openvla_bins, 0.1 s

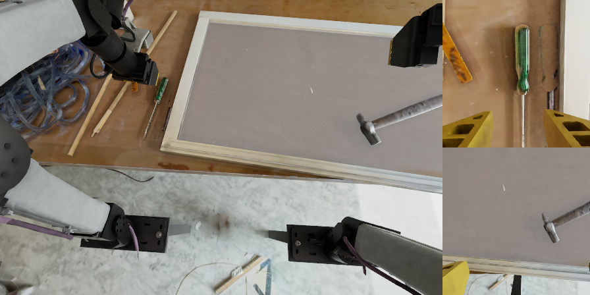R 312 -133 305, 5 -10 99, 100 3 -4, 94. L -207 -181 552, 9 12 99, 98 17 -11, 39. Camera 545, -4 -35 -93

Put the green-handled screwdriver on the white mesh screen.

128 128 128 128 128 128 255 129 128 131 127 129 128 104
